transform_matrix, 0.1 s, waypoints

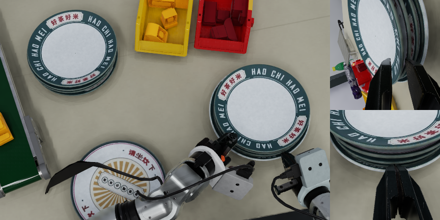R 289 -265 50, 85 24 -47, 28 -96 0, 0. L 323 -158 82, 53 -63 -57, -37 43 -82, 17. Camera 79 -9 914, 36 -3 -93, -10 -100 0
right matrix: 0.454 0.280 0.846 0.289 0.137 -0.960 0.245 -0.265 0.881 0.005 -0.474 0.050; gripper: 0.000
left matrix: -0.761 -0.368 0.534 0.323 -0.649 0.430 -0.628 -0.158 0.001 -0.824 -0.566 0.082; gripper: 0.017

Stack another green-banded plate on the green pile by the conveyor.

right matrix: 0.466 0.274 0.842 0.288 0.121 -0.962 0.245 -0.263 0.877 -0.012 -0.481 0.047
left matrix: -0.763 -0.365 0.534 0.326 -0.647 0.432 -0.629 -0.160 -0.001 -0.825 -0.565 0.078; gripper: 0.016
